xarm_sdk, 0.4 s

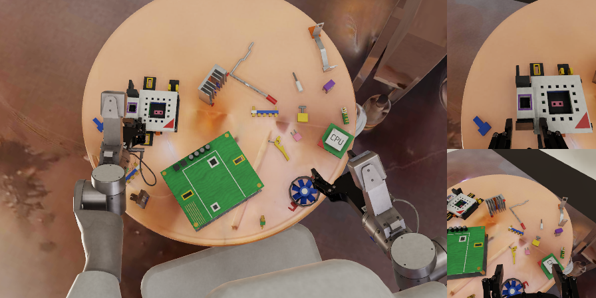R 259 -233 234, 80 12 -59, 16 -99 1, 70. L 510 124 70, 66 -25 -71, -36 -93 0, 38. Camera 113 32 1304, 22 -7 -97, -30 -95 0
right.set_servo_cartesian([259.4, -233.0, 233.6, 179.5, -53.8, 9.5])
right.set_gripper_position(850)
left.set_servo_cartesian([510.3, 124.0, 69.7, -179.8, -45.0, -21.4])
left.set_gripper_position(455)

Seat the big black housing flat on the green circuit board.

left.set_servo_cartesian([511.5, 124.6, 68.7, -179.6, -45.0, -21.4])
left.set_gripper_position(415)
